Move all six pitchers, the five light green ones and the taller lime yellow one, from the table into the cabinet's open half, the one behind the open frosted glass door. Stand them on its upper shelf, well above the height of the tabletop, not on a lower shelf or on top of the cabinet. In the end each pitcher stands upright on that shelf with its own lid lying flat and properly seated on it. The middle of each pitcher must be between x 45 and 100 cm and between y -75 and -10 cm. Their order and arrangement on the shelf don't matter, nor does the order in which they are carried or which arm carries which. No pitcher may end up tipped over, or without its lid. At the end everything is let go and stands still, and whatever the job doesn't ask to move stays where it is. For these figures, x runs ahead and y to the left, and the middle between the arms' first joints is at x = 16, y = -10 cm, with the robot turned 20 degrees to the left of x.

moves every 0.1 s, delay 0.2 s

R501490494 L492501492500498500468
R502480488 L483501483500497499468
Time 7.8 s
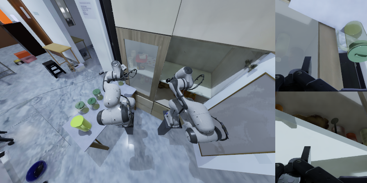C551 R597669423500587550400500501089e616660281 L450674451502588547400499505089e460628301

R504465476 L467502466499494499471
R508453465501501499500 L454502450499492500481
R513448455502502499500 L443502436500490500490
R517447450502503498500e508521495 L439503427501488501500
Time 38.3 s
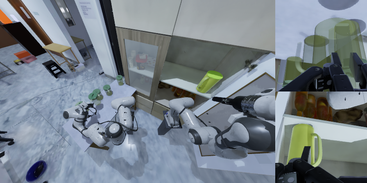C551 R632608320518576562404500527089e623665281 L358717378509570570401500513021e461667282

L578442518503517499490e537493506
L575445518503516499490e533493506
L563456516502514499490
L552465514502511499490
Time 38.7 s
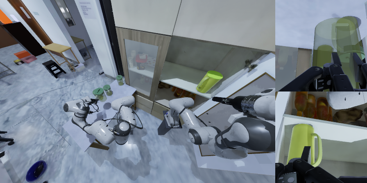C551 R632608320518576562404500527089e623665281 L383696383523571567406500533021e472664283

L534480511502507498490
L521489509502504498490e509494504
L513495507502502498490e507493503
L509497506502501497490
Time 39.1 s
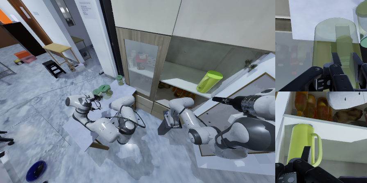C551 R632608320518576562404500527089e623665281 L394688385529571564409499542021e477663284

L508498505502500497490
L507499505501500497490
L506500504
L503501502
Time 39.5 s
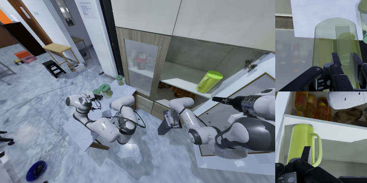C551 R632608320518576562404500527089e623665281 L395687386530570565410499543021e477663284

hold
L499501500
L498501500
L498501501
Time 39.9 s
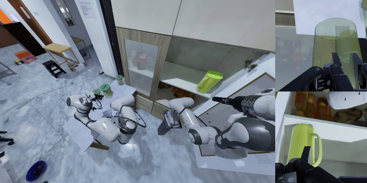C551 R632608320518576562404500527089e623665281 L397687386531569565410500543021e478663284

L497501501
L497500501
L497499501
L497498501
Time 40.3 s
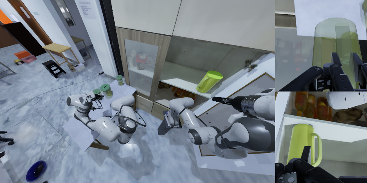C551 R632608320518576562404500527089e623665281 L397687386532570564410501543021e478661285

L498498501
L499499500
hold
hold
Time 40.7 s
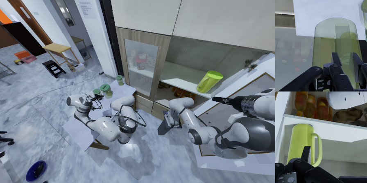C551 R632608320518576562404500527089e623665281 L396687386531570565410501543021e478661285

hold
L509492502501502500490
L519484504501504500490
L538472508500508500490
L554464509500512500490e515499504
L569457512499514500490e518500504
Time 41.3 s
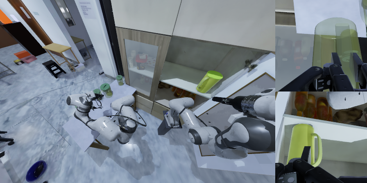C551 R632608320518576562404500527089e623665281 L398684388532569565410500544021e479660285

L577455513499515500490
L582456512498516501490
L584457511499515500490e513507502
L586458511499514500490e512509501
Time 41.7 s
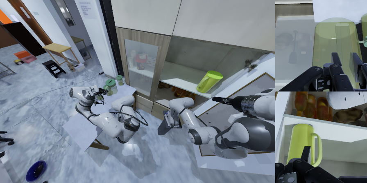C551 R632608320518576562404500527089e623665281 L417670393541569560418499557021e482658287

L586460510498513499490
L587463508497512499490
L588465507497511499490
L589468504497511499490e503512497
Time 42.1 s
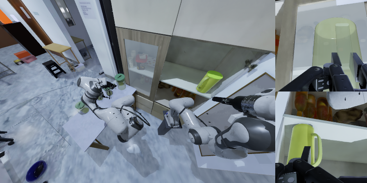C551 R632608320518576562404500527089e623665281 L442655399549569553428498569021e486657288

L590470501498510499490e503512497
L590473498497508500490
L590475497497507500490
L591478495497506500490
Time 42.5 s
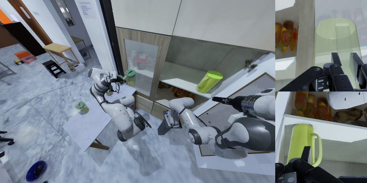C551 R632608320518576562404500527089e623665281 L472643405557568546439498579021e488658289

L592480493497505500490
L591484493497503500490
L591486494497502500490
L590489496498501501490e492507495
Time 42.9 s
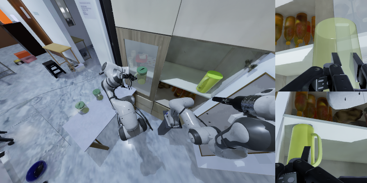C551 R632608320518576562404500527089e623665281 L498637407560568541445498584021e491659289

L589491499e489501495
L589493500498499500490
L590494501
L589496505498499499490
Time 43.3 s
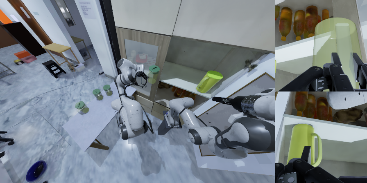C551 R632608320518576562404500527089e623665281 L531634408561569538449498586021e493661290

L589497511497498499490e501475509
L589498515497498500490e504468513
L589498517497498500490
L590498517496499499490
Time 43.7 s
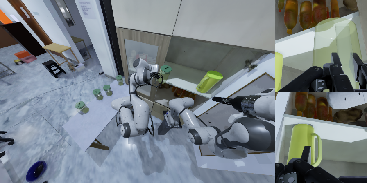C551 R632608320518576562404500527089e623665281 L556635410562569538451497587021e495660291

L590498520496498499490
L590499526497497499490
L590499530498497499490e536471540
L590500532498496499490e538473544
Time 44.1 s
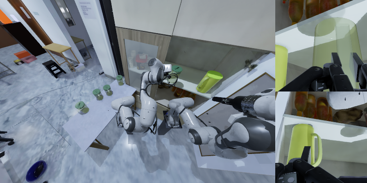C551 R632608320518576562404500527089e623665281 L584638413563569535452498588021e500654296

L590500532498497499490
L590500532498497499490
L591500534498497499490
L590501536498497499490
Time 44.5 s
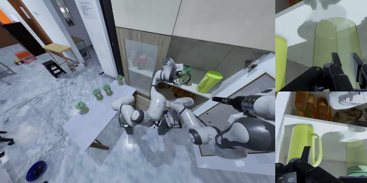C551 R632608320518576562404500527089e623665281 L611642421563569536452498588021e512649308

L590501537498497499490
L585501537499496499490
L580501537499496500490
L570501535499497500490
